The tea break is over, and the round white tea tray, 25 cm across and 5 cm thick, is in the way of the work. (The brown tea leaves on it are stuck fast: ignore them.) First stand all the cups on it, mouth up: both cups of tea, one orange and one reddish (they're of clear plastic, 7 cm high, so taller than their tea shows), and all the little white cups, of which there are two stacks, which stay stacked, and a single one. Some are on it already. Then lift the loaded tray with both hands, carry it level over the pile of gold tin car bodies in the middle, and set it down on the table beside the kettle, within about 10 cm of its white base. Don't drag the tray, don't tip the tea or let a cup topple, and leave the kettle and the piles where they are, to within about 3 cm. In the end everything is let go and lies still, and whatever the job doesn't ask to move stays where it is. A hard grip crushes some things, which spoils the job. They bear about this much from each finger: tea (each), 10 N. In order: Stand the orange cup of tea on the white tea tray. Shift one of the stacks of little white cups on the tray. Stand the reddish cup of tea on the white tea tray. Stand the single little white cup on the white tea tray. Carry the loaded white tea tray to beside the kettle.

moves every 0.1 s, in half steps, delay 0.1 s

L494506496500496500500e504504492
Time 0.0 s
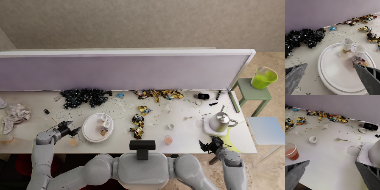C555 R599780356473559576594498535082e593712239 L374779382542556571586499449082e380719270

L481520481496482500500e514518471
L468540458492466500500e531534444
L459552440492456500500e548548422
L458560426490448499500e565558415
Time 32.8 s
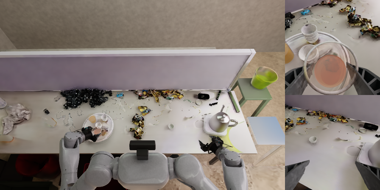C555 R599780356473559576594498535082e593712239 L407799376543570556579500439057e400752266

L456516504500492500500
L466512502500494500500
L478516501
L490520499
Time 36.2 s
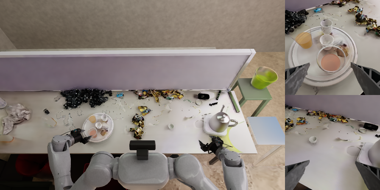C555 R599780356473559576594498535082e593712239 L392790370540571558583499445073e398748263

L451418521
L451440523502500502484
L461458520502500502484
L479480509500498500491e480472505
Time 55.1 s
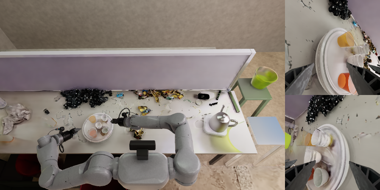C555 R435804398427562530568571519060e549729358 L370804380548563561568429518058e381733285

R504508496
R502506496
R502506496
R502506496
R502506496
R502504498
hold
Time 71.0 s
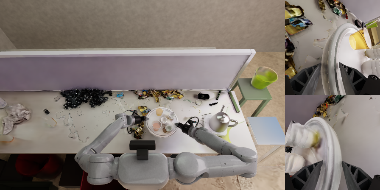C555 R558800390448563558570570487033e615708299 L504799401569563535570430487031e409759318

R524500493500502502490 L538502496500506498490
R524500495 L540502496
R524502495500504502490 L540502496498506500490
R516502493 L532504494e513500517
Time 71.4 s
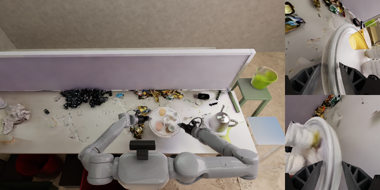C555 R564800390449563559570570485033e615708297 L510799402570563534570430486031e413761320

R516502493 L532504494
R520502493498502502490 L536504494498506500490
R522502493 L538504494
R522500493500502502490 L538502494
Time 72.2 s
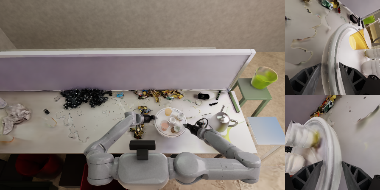C555 R574801389452563561569570483033e616707293 L521800403571562532569430483031e420761326

R516502495 L532502494498504500490
R520502495500502502490 L536502496498506500490
R522502493 L540502494498506500490
R522502493498502502490 L540502494
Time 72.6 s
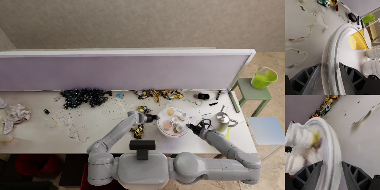C555 R579801389453563562569570482033e616707292 L526800403572563530569430482031e424762328

R522502493498504502490 L540504494500506500490
R522500493 L540502496500506500490
R522500493 L540502494500506500490
R516500495 L532502492
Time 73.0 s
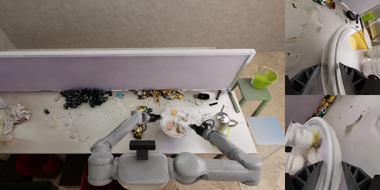C555 R585801388454563563568570480033e616707291 L532800404572563529569430481031e429761331

R514504497500502502490 L530504494
R518506495 L534506494498506500490
R522506495500502502490 L538508494498506500490
R522508495500502502490 L538508494
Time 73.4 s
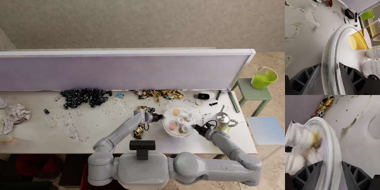C555 R590802387455563563568570479033e616707291 L537801404573563528568430480031e433761333

R520508495 L538508494498506500490
R520508495500502502490 L538508494
R518506495 L534508494
R516512495500502502490 L532514492500504500490
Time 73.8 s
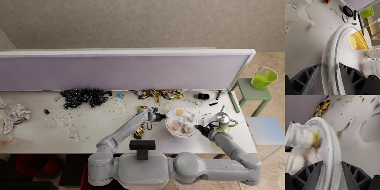C555 R595803387456562564568570478033e616707292 L543802405573563526568430479031e438760335

R514518495 L530518494
R512522495498502502490 L530522494500504500490
R514522495 L530522494498506500490
R514520495500502500490 L530522494
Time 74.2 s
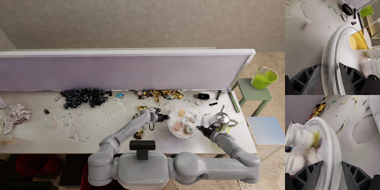C555 R600806387457563565567570477033e616708294 L547805405574562525567429477031e442760336

R512520497 L530518494
R506522496 L522520491
R500522496 L517522491
R496522496 L513522491
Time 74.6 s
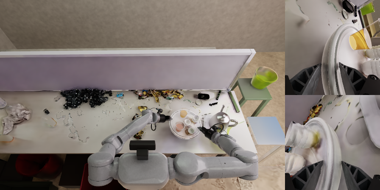C555 R603809386458562566567570476033e615709297 L551809405574563524567429477031e446759337

R496520496 L512518493
R494518498 L512516493
R494518498 L512516493
R494516496 L510514493
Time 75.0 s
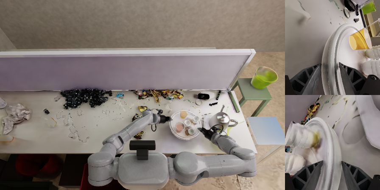C555 R604813386458563566567570476033e615710300 L551812406574563524567429477031e447759337

R494514496 L511512491
R494512496 L510512493
R494512498 L510510493500504500490
R494512498 L510510493
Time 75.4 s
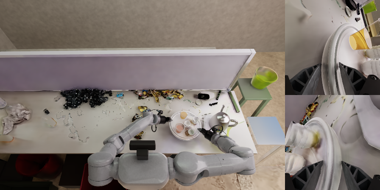C555 R604815386458563566567570476033e615711302 L552815406574563524567429477031e448759338

R494510498 L511508491
R494510496 L511510491
R494510498 L511510491
R494510498 L509510490
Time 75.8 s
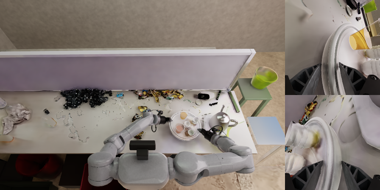C555 R604817386458563566567570476033e614712304 L552816406574563523567429476031e449759338

R492510498 L509508490
R494510498 L511510491
R494510498 L511510491
R494510498 L511510491
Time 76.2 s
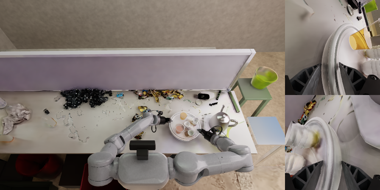C555 R604819386458563566567570476033e614713305 L552818406574563523567429476031e449759338

R492508498 L509506490
R492506498 L509506490
R492506496 L509504488
R492506496 L509504488
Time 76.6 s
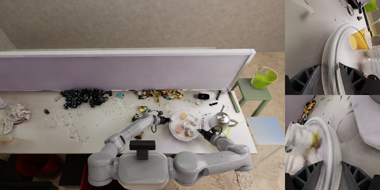C555 R604819386458562566567570476033e614713306 L552819406574562524567429476031e450758338

R492504496 L509504488
R492504496 L509504488
R492504496 L509504488
R492504496 L509504488
R492504496 L509504488
R492504496 L509504488
R492504496 L509504488
R492504496 L509504488
R492504496 L509504488
R492504496 L509504488
R492504496498500502526 L509504488500502500528
R492504496498500502526 L509504488500502500528
R494504496498500502522 L507504488498502502523
R510504495 L492510500498500504505
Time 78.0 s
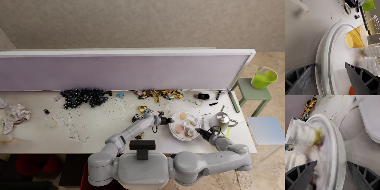C555 R602819387457562566566571476056e614714307 L554818404576562522565429475055e450759338

R510504495 L494508504
R506504496 L496506504
R504502496 L498502504
R509494488 L488494499
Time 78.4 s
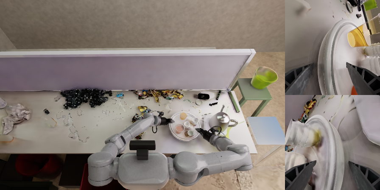C555 R603819386457562566566571476058e614713306 L553819404575562522566429476057e450759338

R513486483 L480486495
R515480483 L478482493
R515478483 L478482493
R509484490 L486488495
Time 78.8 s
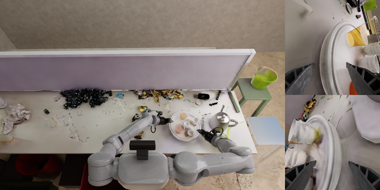C555 R604817383457563565566571475058e614712303 L550816403575563522567430476057e446759337

R506480498 L492484498
R502472500 L494478496
R506464504 L492472498
R506462504 L492472498
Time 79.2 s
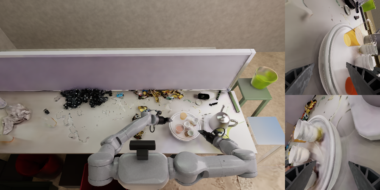C555 R605814380457563564566571475058e615709298 L548812403575563522567430476057e443760336

R506462504 L492470498
R506462504 L494470498
R506462504 L494472498
R506468504 L494478498
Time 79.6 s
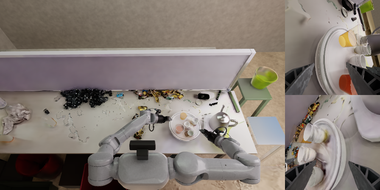C555 R606808379457563565566571475058e616707292 L547806403575563522567430476057e441760336

R506468504504500500525 L494478498500500498525
R504466504502500498525 L494476496500500500525
R506464504502500498513 L494472496500500500514
R504464504 L496472498
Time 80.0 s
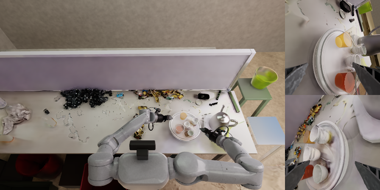C555 R607803378457563564567570475081e616706287 L546801402575563522567429476081e439760336

R504478506 L498486500
R502488506
R500492506
R502494506
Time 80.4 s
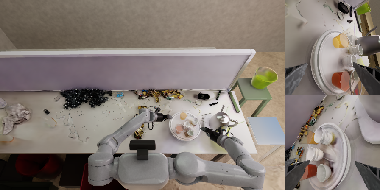C555 R607800378457563565566570475082e615705284 L545799402575562522566429476081e439760336

R502494508
R500494508
R498494506
R500498504
R502500502
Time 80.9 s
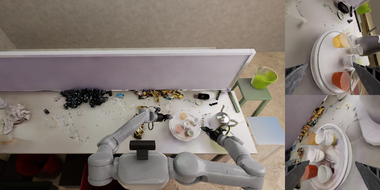C555 R607800379457563565567571476082e615705284 L545799402575562522566429476081e439760336

R500500500
hold
hold
hold
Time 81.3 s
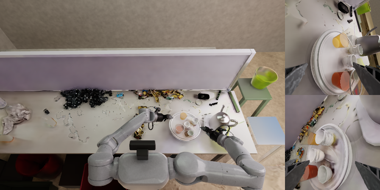C555 R607800379457563565567571476082e615705284 L545799402575562522566429476081e439760336

hold
hold
hold
hold
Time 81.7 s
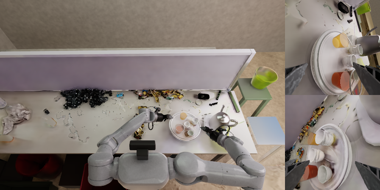C555 R607800379457563565567571476082e615705284 L546799402575562522566429476081e439760336

hold
hold
hold
hold
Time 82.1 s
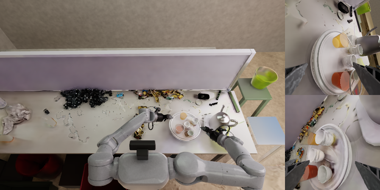C555 R607800379457563565567571476082e615705284 L546799402575562522566429476081e439760336

hold
hold
hold
hold
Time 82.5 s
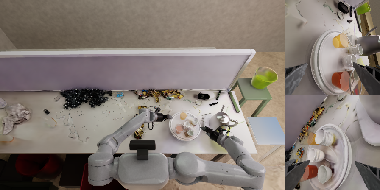C555 R607800379457563565567571476082e615705284 L546799402575562522566429476081e439760336

done
